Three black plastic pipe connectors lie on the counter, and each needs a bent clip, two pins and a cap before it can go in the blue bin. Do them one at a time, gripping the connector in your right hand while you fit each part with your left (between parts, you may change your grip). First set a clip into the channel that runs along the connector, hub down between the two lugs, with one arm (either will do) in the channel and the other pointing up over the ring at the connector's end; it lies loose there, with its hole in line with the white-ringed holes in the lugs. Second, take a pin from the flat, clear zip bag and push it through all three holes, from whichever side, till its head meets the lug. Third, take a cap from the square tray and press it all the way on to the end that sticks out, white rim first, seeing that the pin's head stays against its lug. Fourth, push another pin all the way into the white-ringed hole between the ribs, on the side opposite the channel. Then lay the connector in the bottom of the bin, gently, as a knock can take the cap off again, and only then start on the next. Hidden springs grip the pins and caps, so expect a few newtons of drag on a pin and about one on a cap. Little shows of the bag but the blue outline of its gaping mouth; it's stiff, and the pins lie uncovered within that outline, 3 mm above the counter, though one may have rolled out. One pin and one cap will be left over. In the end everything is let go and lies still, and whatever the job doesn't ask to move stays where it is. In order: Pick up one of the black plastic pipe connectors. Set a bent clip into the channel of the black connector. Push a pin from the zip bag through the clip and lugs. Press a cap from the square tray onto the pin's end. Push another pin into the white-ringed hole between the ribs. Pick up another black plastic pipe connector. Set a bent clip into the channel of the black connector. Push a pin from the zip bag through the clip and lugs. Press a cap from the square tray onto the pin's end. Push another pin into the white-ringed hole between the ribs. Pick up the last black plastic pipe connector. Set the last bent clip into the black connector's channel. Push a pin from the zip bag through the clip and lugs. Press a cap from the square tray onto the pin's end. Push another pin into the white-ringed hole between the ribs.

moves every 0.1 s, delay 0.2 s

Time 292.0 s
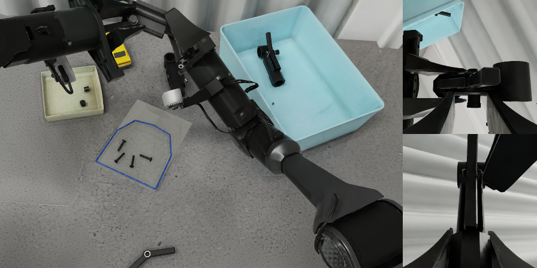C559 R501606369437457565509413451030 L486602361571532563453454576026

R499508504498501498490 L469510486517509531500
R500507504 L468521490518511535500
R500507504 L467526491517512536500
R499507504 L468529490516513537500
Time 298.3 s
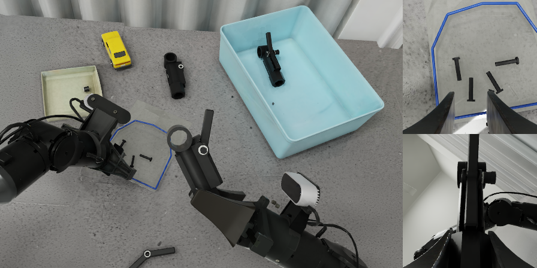C559 R511611296411470535497579561030 L477666337528588539584498446026

R498519516493504497490 L499505498500502503500
R497519516493503496490 L498505498499502502500
R497519515493503496490 L498505498
R497520516493503496490 L498505498
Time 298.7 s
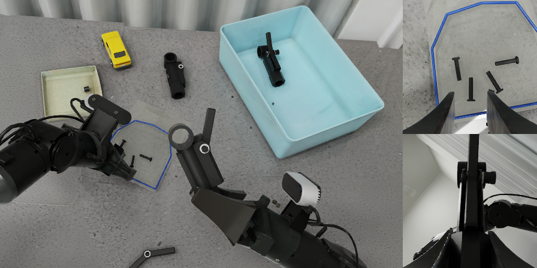C559 R512611296412469536497579561030 L477666337527588539584498446026

R497519516493503496490 L499510499499501502495
R497519515493503496490 L500514500499501502495
R497519515493503496490 L500518501
R497519516493503496490 L501521502
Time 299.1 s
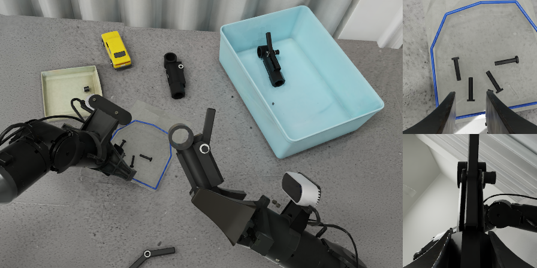C559 R512611297412469536497579561030 L477667337527588539584499445023

R497519515493503496490 L502519502
R497519515493503496490 L502517502
R497519515493503496490 L502513501
R497519515493503496490 L502511500
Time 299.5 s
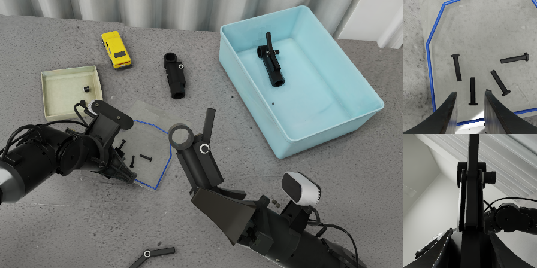C559 R512611297412469536497579561030 L477672338526589538584499445022

R497519515494503496490 L502508500
R498516513495502497490 L501506499
R499510508497501498490 L501504498
R500506505 L501504498
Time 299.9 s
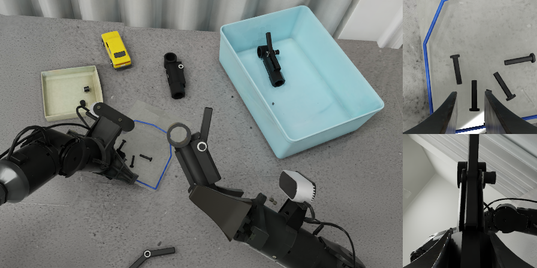C559 R511614299412472538500581558030 L477675339526588539584499445022

R500505504 L501503498
R499505503 L501503498
R499505503 L501504498
R499504502 L501504498
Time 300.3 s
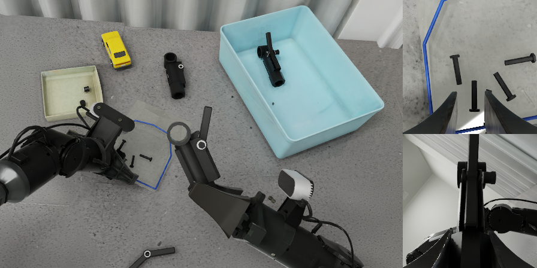C559 R511615300412473539501582557030 L477675339526588539584499445022

R499504502 L501503498
R499504502 L501503498
R499504502 L501503498
R499504502 L501503498
R499504502 L501504498
R499504502 L501503498
R500503501 L500502499
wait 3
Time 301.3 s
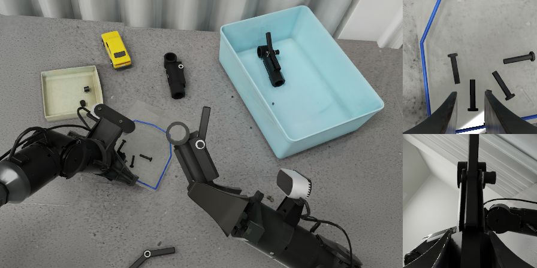C559 R511616300412474540501583556030 L477675338526589538583499445022

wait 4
L500501500500500500479
L500501500500500500479
L500500500500500500492
L501500500500500500495
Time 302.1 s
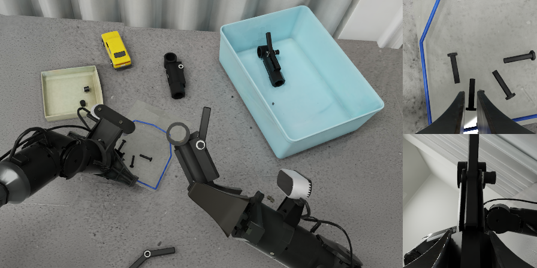C559 R511616300412474539501583556030 L477675338526589538583499445008

L500501500500500500495
L500500500500500500495
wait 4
L501488500
L501475500
L498453496500502499495
L494435491501503498495
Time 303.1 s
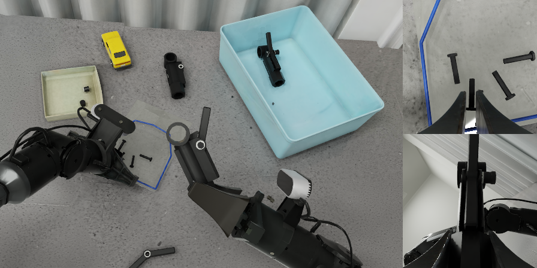C559 R511616300412474539501583556030 L477675338526589538583499444007

L488425481503506496495
L484424472503508494495
L486429461505513492495
L491434454506516490495
